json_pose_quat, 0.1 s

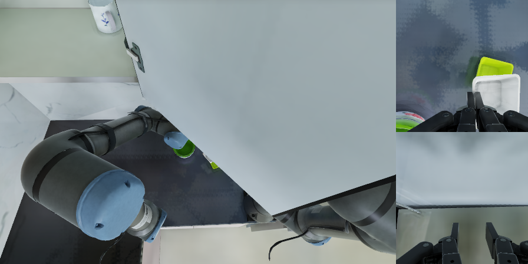R 379 -670 314, 50 0 -87, 1 -100 0, 33. L 251 -68 85, -15 -26 -95, -76 -58 28, 3. Camera -152 4 975, 49 -3 -87, -3 -100 2
{"right": {"position": [0.379, -0.670, 0.314], "rotation": [0.000, -0.966, -0.006, -0.257], "gripper": 0.033}, "left": {"position": [0.251, -0.068, 0.085], "rotation": [0.152, 0.890, -0.431, -0.012], "gripper": 0.003}}

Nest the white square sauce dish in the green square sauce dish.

{"right": {"gripper": 0.034}, "left": {"position": [0.240, -0.094, 0.071], "rotation": [0.159, 0.845, -0.510, -0.025], "gripper": 0.000}}
